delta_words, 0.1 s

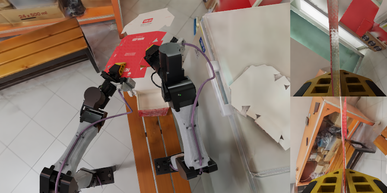R 26 596 359, -31 48 82, 55 80 -26, 2. L -83 662 333, 53 -10 84, 55 80 -25, 2. Camera 1222, 0 96 29, 100 0 0

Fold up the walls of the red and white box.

R left 1 down 1 tipaway 0 open 38 L left 1 up 1 tipaway 0 close 1
